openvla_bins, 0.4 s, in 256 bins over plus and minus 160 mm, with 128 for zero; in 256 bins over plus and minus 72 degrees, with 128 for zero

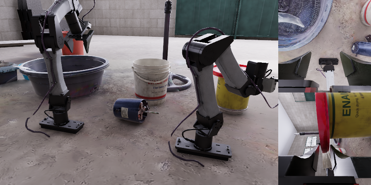R 453 -73 967, 28 -28 92, -3 96 30, 32. L -317 -227 1109, 13 68 72, 96 8 -26, 87. Camera 486, 0 -94 -35

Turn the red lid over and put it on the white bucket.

128 128 128 128 128 128 78 128 128 128 128 128 128 255
